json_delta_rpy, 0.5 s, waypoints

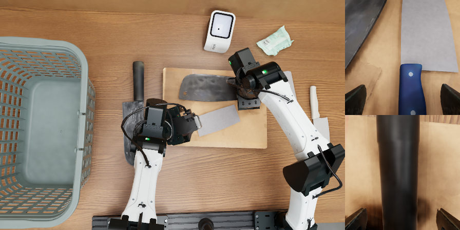R 438 -123 65, 1 -28 -96, -100 -5 1, 65. L 345 88 77, 26 -68 -69, -94 -33 -3, 69. Camera 296 205 851, 9 -9 -99, -1 -100 9

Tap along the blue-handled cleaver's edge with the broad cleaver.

{"right": {"position": {"x": -1.3, "y": -4.1, "z": -3.5}, "rotation": {"roll": 1.2, "pitch": 0.4, "yaw": -0.2}, "grip": 0.67}, "left": {"position": {"x": -9.6, "y": 2.5, "z": -17.3}, "rotation": {"roll": 1.5, "pitch": 3.4, "yaw": 2.0}}}
